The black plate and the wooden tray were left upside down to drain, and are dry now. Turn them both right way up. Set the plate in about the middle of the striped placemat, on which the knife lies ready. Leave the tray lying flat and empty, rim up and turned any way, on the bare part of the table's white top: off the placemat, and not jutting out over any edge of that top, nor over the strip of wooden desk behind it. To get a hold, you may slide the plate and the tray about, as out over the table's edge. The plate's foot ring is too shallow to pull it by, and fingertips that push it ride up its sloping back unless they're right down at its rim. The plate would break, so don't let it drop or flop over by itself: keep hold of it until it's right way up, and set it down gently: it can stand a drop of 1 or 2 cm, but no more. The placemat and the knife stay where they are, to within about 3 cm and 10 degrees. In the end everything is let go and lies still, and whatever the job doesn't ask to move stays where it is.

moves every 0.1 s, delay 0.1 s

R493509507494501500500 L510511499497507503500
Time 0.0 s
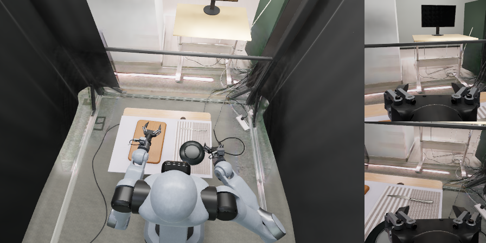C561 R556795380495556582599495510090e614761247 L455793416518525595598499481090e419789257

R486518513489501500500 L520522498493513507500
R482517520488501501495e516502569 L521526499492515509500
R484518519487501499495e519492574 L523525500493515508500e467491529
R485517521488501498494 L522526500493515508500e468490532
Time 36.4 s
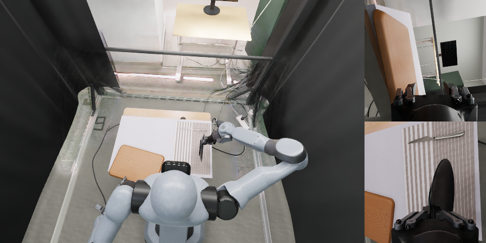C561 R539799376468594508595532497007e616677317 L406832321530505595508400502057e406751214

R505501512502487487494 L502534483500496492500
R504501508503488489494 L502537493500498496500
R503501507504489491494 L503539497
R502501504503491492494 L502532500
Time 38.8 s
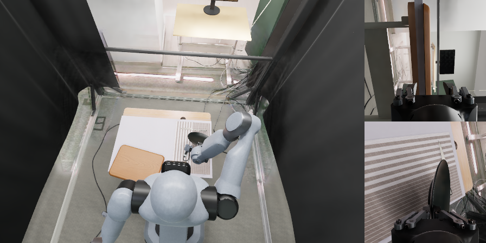C561 R536813378507581558522442578007e572673349 L407850317527502596501400502057e410765223

R502521499511486498495e523549512
R503522498511487499495
R502521501512486499495
R503522503512486498495e512545505
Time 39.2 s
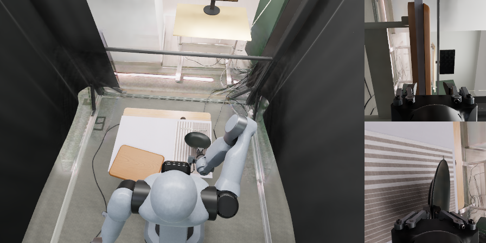C561 R534822376493570571504429571007e575691353 L407850317527502596501400502057e410765223

R503521504512486498495e518547501
R505521503512487499495
R504519504512487499495
R504516505510489498495e512533495
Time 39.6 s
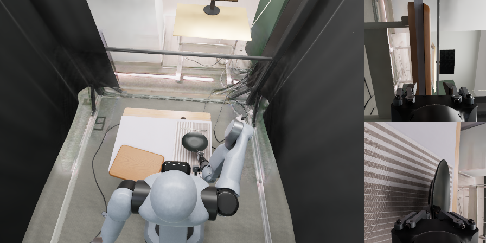C561 R533830375477559577489420558007e579706354 L407850317527502596501400502057e410765223

R503511506509492498495e518527492
R505505507506497500495
R501503506505496500495
R501503506506495500495
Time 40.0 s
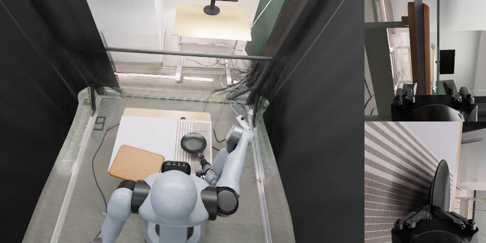C561 R533834375470554579484416552007e582715353 L407850317527502596501400502057e410765223

R501505505506495500495e510515494
R501504506506495500495e513515492
R503504507506496500495
R502503506506496499495
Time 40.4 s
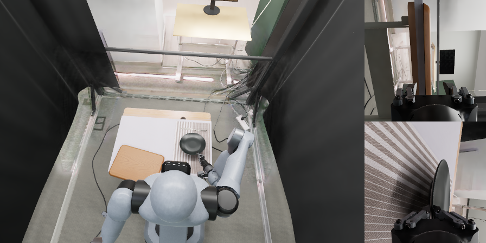C561 R533837375464550579480413546007e584719352 L407850317527502596501400502057e410765223

R502501505505498499495
R501498505503500500495e504503497
R500496506e505500498
R501495506
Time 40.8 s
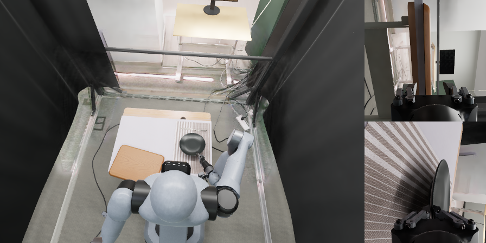C561 R533839375463548579478412543007e584722351 L407850317527502596501400502057e410765223

R500496505
R500496505
R500497505
R500498503
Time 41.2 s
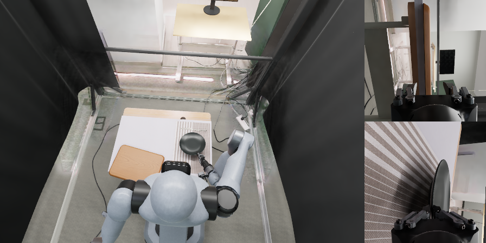C561 R533838376463547580478412542007e585722351 L407850317527502596501400502057e410765223

R500498502
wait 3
R501507501 L503500509
R501514500 L506500519
R500519499 L508497525500500500493
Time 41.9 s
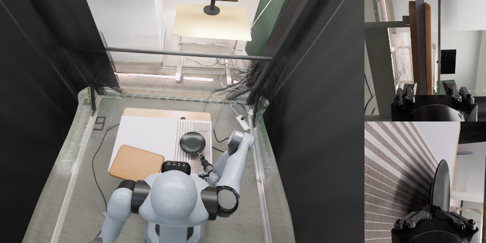C561 R534839377463547580478411541007e585723351 L408851319527503596501400503057e410765223

R498519499 L507497525501500500493
R498516499e503515495 L505497520501500500485
R499514498e505512495 L503498515500500500489
R501512499 L501498508500500500467
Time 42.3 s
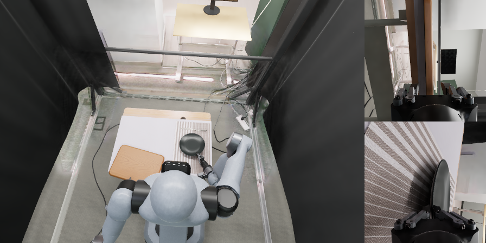C561 R533845377462546580479411541007e585729349 L411851327528503596502400503044e411767224

R502513498 L500498505501499500472
R501511497 L499499503501499500477
R501507496 L499499503500500500490
R501504495499499500519 L499499503500500500485
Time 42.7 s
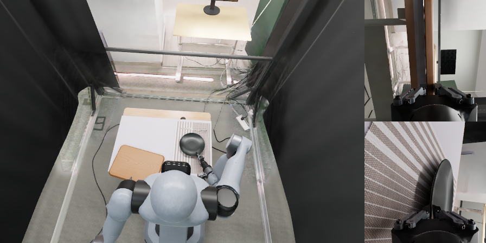C561 R533848377462545581479411540007e585732349 L411850328527503596501400503015e412767224

R501503494499500500519 L499499503500500500485
R503500491498500499521 L499488503500500500486
R505498488498500499510 L499477503
R509493480498500500511 L499466502
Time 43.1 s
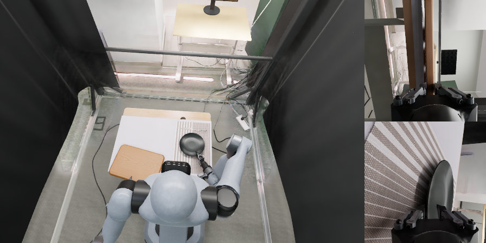C561 R534846376462545581479411540029e586731348 L412847329527504596501400504014e411764221

R511491473498500500508 L499461504
R512491471498500499505 L500460504
R511485472498500499513e522492489 L500474503
R511480473498500499512e526487487 L499486503
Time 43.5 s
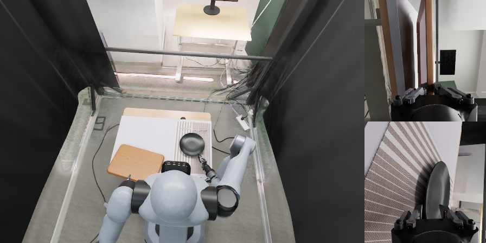C561 R537841368461545581479411539038e590729347 L412837330527505596501400504013e410757215

R511481476498501500508 L499494503
R505491485 L498494503
R505493487498501499513 L499496502
R505490487498500499513e517491489 L499498501
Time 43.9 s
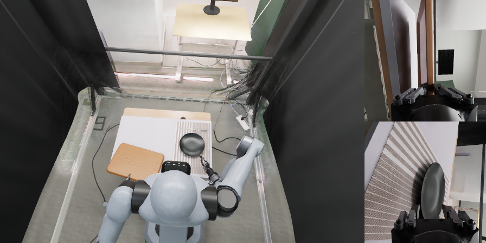C561 R540833361462545581479410539051e598724342 L412834330527503596501400503013e410756215

R505491486498500500509e519491487 Le494498502
R506493490 Le494498502
R503495490
R503497491
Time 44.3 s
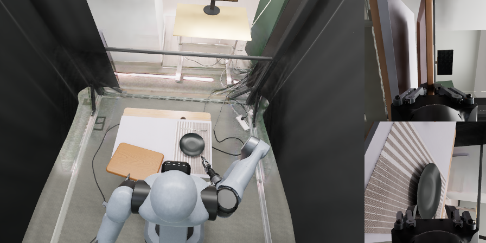C561 R542828358462545581479411539060e604722339 L411834331527503596501400503013e409756215

R503498492e512495490
R503498492e515495488
R504498492
R502498493
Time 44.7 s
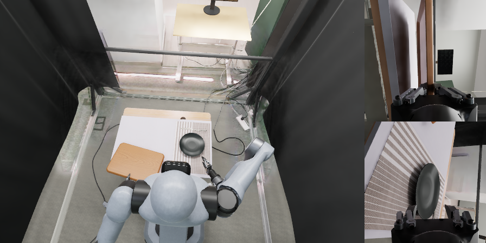C561 R543826356462545581479410539060e607720336 L412834331527503596501400503013e409756215

R502501494
R502502495e504498496
R501503496e504499496
R501504496
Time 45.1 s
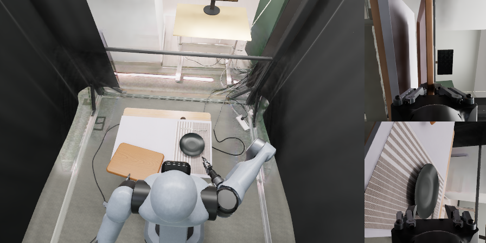C561 R543825356462545581479411539060e608719336 L412834331527503596501400503013e408755215

R500504496
R501504496
R501503496
R501502497
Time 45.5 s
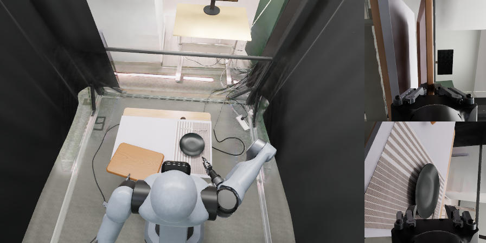C561 R543826355462545581479411540060e608719335 L412834331527503596501400503013e408755215

hold
hold
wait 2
L506488507496506504490
L512475514491511507490
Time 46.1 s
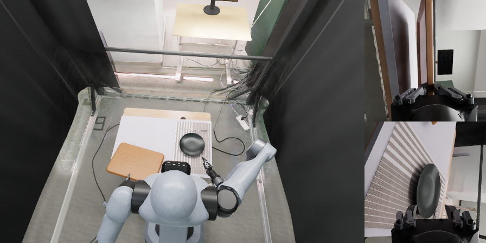C561 R543826355462546580479411541060e608719335 L412834331530507595503400507013e406752215

L514463519491514508490
L517462520491514508490
L517464519491514509490
L517463518491514508490
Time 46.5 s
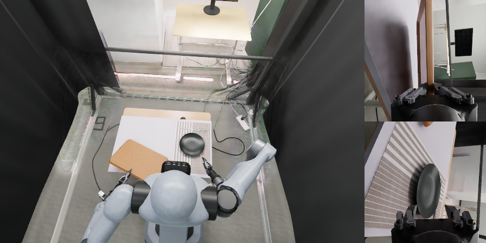C561 R543826355462546580479411541060e608719335 L418822338545527585518404521013e394736214

L516463519491514508490
L517464519491515509490e458455527
L517465519491515509490e455452535
L518468517491515509490
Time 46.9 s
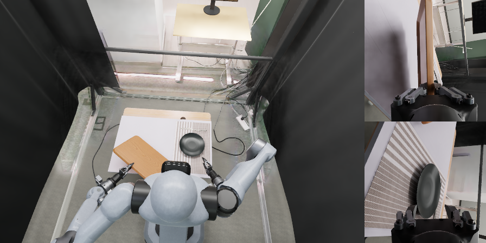C561 R543826355462546580479411541060e608719335 L423809346556545569534411530013e380721222

L517471516491514510490
L515471518492514510490e472466541
L515473519493514510490e472467547
L515478518493514512490
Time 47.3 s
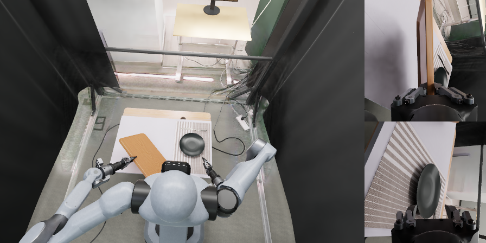C561 R543826355462546580479411541060e608719335 L429798354561561550551421534013e368709238

L514481518494514512490
L514480521496514512490e484491547
L512484521496513513490e485492551
L512487520496513514490
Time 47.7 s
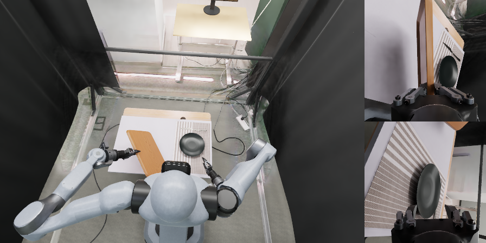C561 R543826355462546580479411541060e608719335 L434793360558574534568433531013e361705254

L511489521497513514490
L510490524498513514490
L510492525499513514490
L510493526500513514490
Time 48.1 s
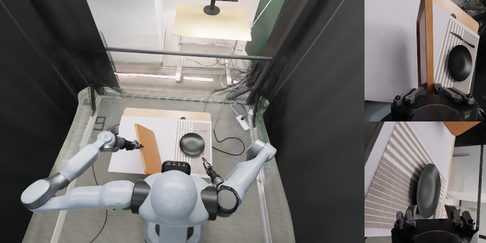C561 R543826355462546580479411541060e608719335 L441790368545588517586453518013e357707280

L510494526500513514490
L510494526500512514490
L510495525499513514490
L508496525499513515490
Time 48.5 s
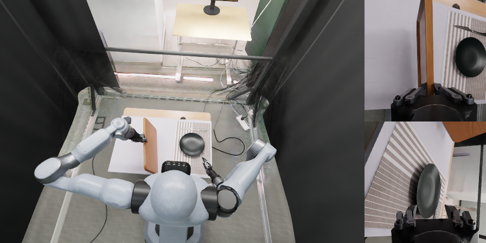C561 R543826355462546580479411541060e608719335 L446789376531595509595469505013e361704303

L504495525498513516490
L500494527498512517490e595356560
L494494530499512521490e631358551
L485492536501512524490e656385536
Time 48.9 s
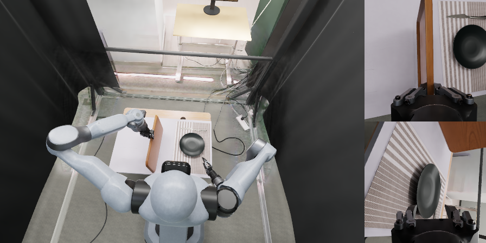C561 R543826355462546580479411541060e608719335 L456789382516599498597484484013e389668328

L483492530504525517490e628429514
L485494517505539508490e562472500
L486497505503542503490
L493498503502543501490
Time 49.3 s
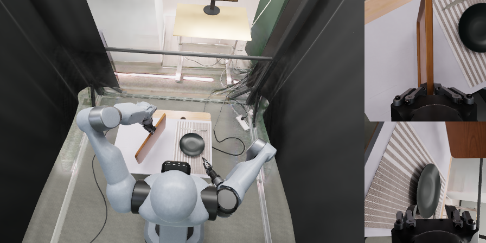C561 R543826355462546580479411541060e608719335 L453787388502600500584499445013e422644335

L501498503502543499490e494501499
L502499504503543499490e509495498
L490502503510527504490
L483506503517510506490
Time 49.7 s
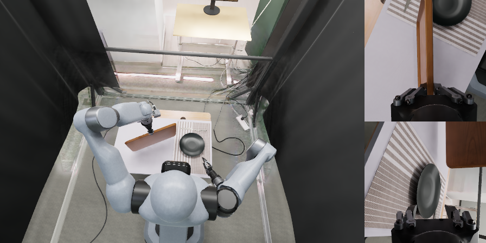C561 R543826355462546580479411541060e608719335 L453788388502600503537502407013e420645334

L482507497518507506490e501488485
L483507495517507505490e504490489
L482508497518507506490
L482510497518507506490
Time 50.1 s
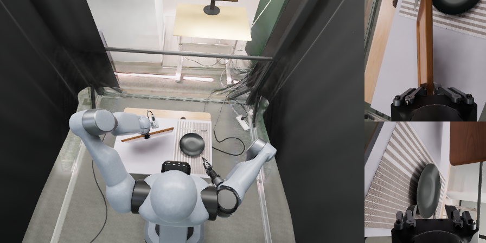C561 R543826355462546580479411541060e608719335 L445792387495595532523533408013e419642331

L484515496518507504490
L483520496517507504490
L482524495517506503490
L483527496518506503490e480550536
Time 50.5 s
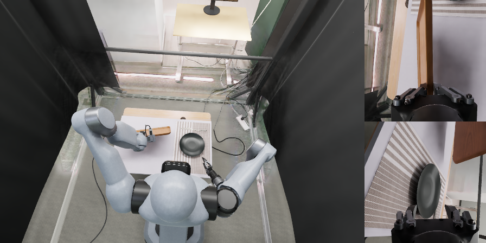C561 R543826355462546580479411541060e608719335 L440797387494584554513554417013e417649337

L483532495517506502490e475564539
L484535495516506501490
L488523497510503501490
L488521500510503501490
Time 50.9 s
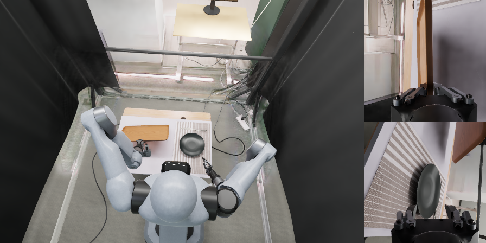C561 R543826355462546580479411541060e608719335 L434810385497569572504572431013e409672351

L490519506514505500490e473557507
L486523502512504501490e466558500
L490512502507501501490
L496506506507502500490
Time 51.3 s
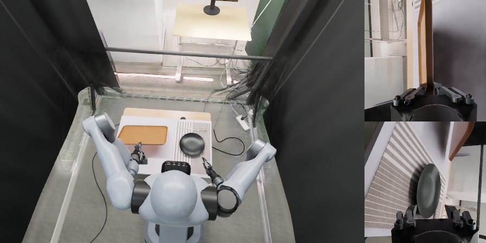C561 R543826355462546580479411541060e608719335 L430819384501559581500581441013e400694353

L498505507509502500490e476529490
L494508505508502500490e470530485
L494505505507501499490
L497502507507501500490
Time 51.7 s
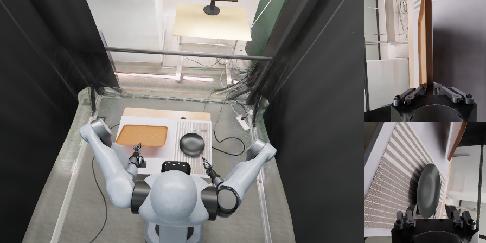C561 R543826355462546580479411541060e608719335 L428824384504552585498585448013e393703350

L498501506506501500490e484517489
L498501506506502500490e480516485
L495501506506501500490
L497500506506501500490
